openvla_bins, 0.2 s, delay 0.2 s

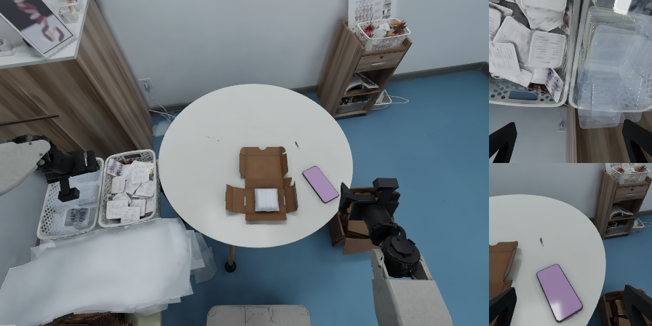R 317 65 661, 2 -61 79, 100 2 -2, 89. L -514 25 766, -9 24 97, -96 25 -15, 89. Base. Camera 834, 0 -52 -85

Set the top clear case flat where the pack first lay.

128 128 128 128 128 128 252 110 127 128 130 125 126 255 128 128 128
